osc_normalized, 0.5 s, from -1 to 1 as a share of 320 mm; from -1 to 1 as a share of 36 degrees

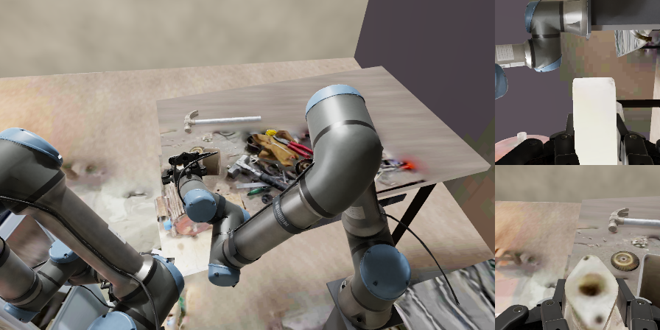R 492 126 201, 91 13 -41, 11 -99 -7, 45. L 251 206 22, -16 -99 -1, 0 0 -100, 33. Camera -256 90 953, 67 -17 -72, -25 -97 0

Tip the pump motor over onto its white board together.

[0.000, 0.001, 0.001, 0.000, 0.000, 0.000, -0.93, 0.000, 0.002, -0.003, 0.004, -0.001, -0.002, -0.66]
